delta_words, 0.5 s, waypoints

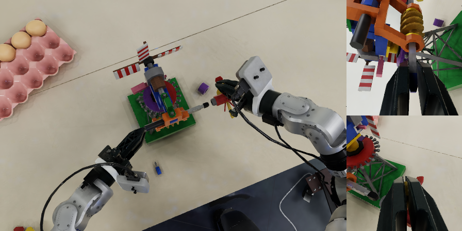R 97 687 264, -74 46 49, 61 13 78, 2. L -66 718 170, 62 11 78, 11 97 -22, 8. Camera 829, 0 96 28, 100 0 0

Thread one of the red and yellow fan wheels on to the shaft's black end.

R left 2 up 1 near 2 tipaway 1 close 2 L right 0 tipaway 0 close 8
